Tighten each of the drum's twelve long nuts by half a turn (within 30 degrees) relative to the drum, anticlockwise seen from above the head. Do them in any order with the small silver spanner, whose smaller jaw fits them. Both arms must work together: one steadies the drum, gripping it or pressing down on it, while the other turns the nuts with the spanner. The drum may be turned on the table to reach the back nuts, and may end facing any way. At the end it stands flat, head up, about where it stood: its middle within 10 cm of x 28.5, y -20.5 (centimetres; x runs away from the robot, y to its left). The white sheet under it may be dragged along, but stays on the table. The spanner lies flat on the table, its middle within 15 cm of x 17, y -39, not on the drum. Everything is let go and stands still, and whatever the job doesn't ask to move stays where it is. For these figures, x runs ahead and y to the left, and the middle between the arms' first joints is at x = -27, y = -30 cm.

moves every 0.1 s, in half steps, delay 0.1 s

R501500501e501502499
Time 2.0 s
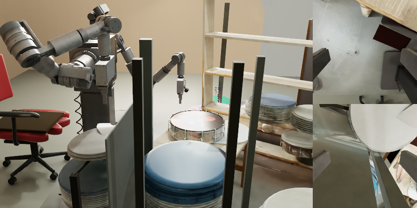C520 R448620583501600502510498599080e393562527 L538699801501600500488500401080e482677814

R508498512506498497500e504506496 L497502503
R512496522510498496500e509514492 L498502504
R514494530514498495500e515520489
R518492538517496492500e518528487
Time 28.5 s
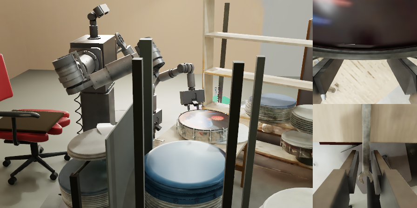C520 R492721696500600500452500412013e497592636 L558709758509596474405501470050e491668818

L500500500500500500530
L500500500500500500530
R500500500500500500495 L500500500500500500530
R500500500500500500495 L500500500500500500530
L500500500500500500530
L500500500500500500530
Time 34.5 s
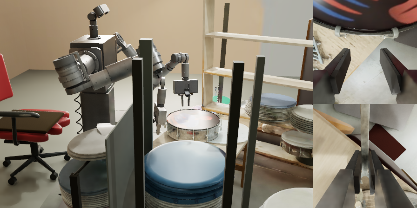C520 R499714702491599496483503598006e497597637 L544694764502599486402500480033e496664819

R511500501 L517496441508486503500
R513500502 L515502438511486503500
R513500502 L516506437510484502500
R511500501500498500500 L511512444507488502500
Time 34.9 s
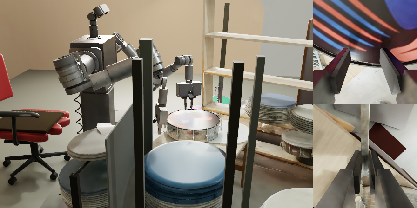C520 R502714702491599496483502598006e497598636 L549694752501600495406499466033e501659805

R511500501 L507514454507490502500
R510500502 L503514470506492500500
R506502500 L501510483
L499504493
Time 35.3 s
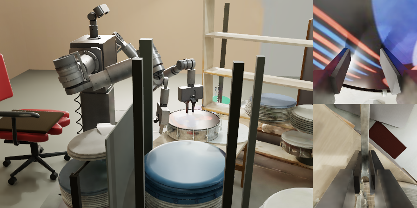C520 R504714702491599496482503598006e497599636 L550697744500600499408500460033e502657797

hold
hold
hold
L500500500500500500517
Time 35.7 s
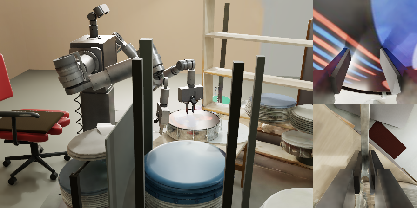C520 R504714702491599496482503598006e497599636 L550697744500600499408500460033e502657796

L500502500500500500517
hold
hold
hold
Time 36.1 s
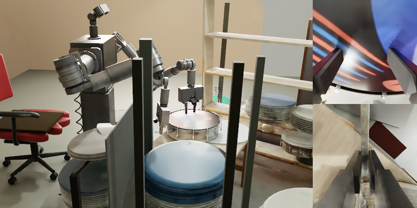C520 R504714702491599496482502598006e497599636 L550697744501600499408500460050e502657796

hold
L500504500
L500506500
L499504501
L497504503
L496502501
L496502501
